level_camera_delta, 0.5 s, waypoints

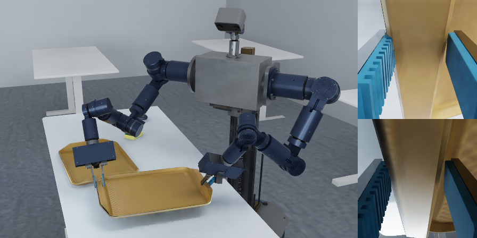R -311 761 1339, 21 82 -53, 96 -6 28, 27. L 111 772 1369, -42 81 40, -90 -34 -27, 25. Base. Head 0 52. Camera 870, 0 34 94, 100 0 0

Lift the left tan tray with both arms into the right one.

R562422544498545499473 L542417380498545499475 E500499
